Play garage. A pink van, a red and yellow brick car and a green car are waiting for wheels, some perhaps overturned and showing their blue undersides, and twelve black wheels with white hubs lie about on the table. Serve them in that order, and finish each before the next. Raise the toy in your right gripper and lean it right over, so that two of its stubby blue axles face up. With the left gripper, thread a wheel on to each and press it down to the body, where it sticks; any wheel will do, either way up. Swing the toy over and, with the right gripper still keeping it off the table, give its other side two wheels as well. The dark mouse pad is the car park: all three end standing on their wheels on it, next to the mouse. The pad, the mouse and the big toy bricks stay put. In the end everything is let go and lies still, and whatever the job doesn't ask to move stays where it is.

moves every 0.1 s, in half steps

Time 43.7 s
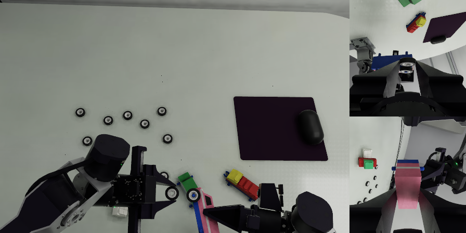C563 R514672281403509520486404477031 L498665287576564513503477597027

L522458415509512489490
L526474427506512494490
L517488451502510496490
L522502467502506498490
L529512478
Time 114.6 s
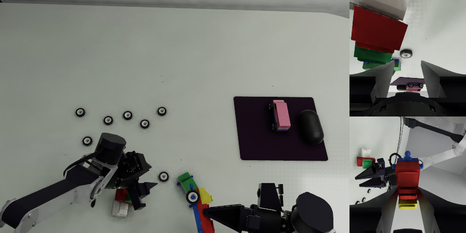C563 R514671281402508520487404476031 L485713312558578524465497594046

L506508498
L506502498
L506498498
L504498498
L504498498
L506496500
L506496500
L506496500
L506496500
L506496500
L506496500
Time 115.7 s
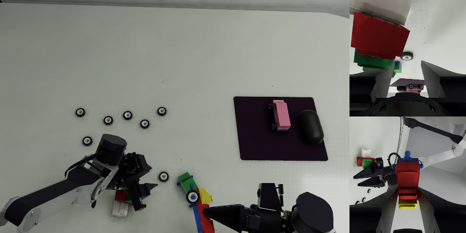C563 R514671281402508520487404476031 L485715312558578524465497594046

L504496500
L502496500
hold
L520514507
L537532514
L539540510
L532534508
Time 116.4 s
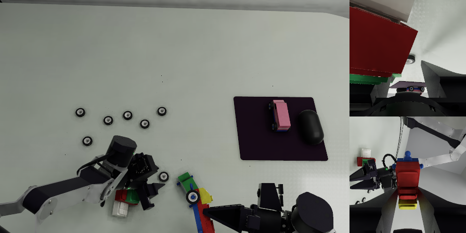C563 R514671281402508520487404476031 L490719313558578524465497594046

L520522505
L514514505
L506506504500500500468
L502502502500500500468
L500502500498500500480
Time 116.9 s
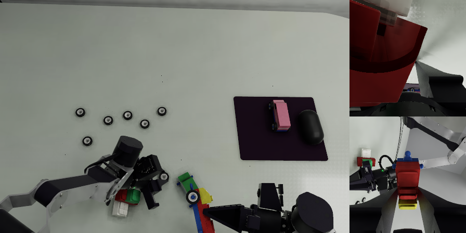C563 R514671281402508520487404476031 L493721314559577524466498594027

L500502500498500500488
L500502500498500500488
L500502500500500500488
L504456498500502502490
L508410494502506502490
L523378485512522497490
L539366480520534493490
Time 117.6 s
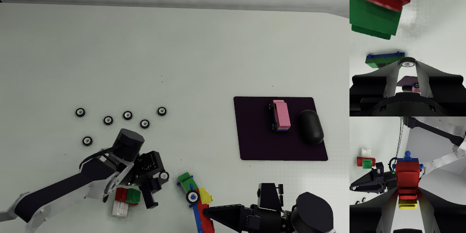C563 R514671281402508520487404476031 L494709311558579518473497596027

L529412482514522495490
L516454495508508496490
L506484500
L502494500
L502496500
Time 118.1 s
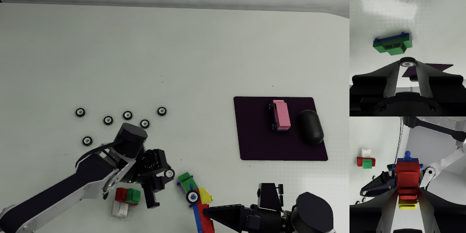C563 R514671281402508520487404476031 L496701310561577518479493598027

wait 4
L509464479506516500490
L518428459512532499490
L525398445516538495490
L523390443518538493490
L514392433516540493490
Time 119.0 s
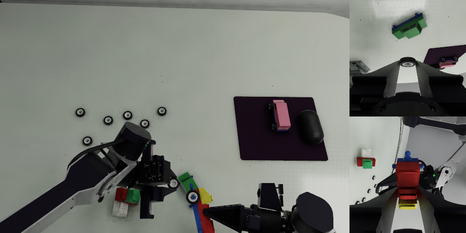C563 R514671281402508520487404476031 L499686299563577507506486599027

L508394429516540491490
L500394424518538491490
L494396418518538491490
L507408411516536491490
L521422409514532491490
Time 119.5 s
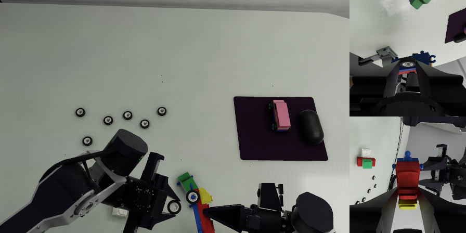C563 R514671281402508520487404476031 L499667282566575496532476592027

L534460430510522493490
L536490458506510496490
L533506476
L525510483
L521512485
